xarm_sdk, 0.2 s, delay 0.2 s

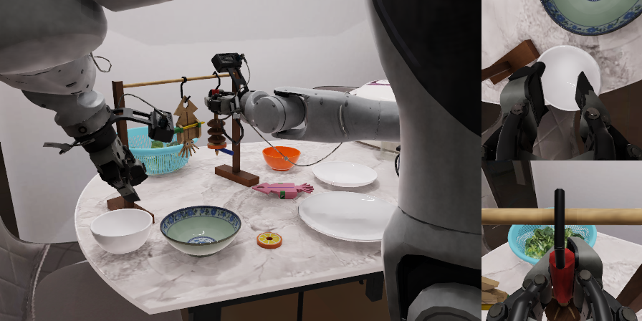R 619 -42 227, 100 5 -1, 5 -100 1, 7. L 434 271 125, 6 -45 -89, -85 45 -28, 29. Camera -193 560 407, 71 -63 -32, -66 -75 0
right.set_servo_cartesian([619.3, -42.1, 227.2, 145.0, -89.1, 37.7])
right.set_gripper_position(52)
left.set_servo_cartesian([434.2, 270.7, 125.2, -162.7, -20.6, -124.0])
left.set_gripper_position(207)

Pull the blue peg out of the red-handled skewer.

right.set_servo_cartesian([582.7, -44.6, 247.7, 103.6, -89.3, 79.1])
right.set_gripper_position(0)
left.set_servo_cartesian([429.8, 238.5, 139.0, -169.1, -27.7, -106.8])
left.set_gripper_position(208)
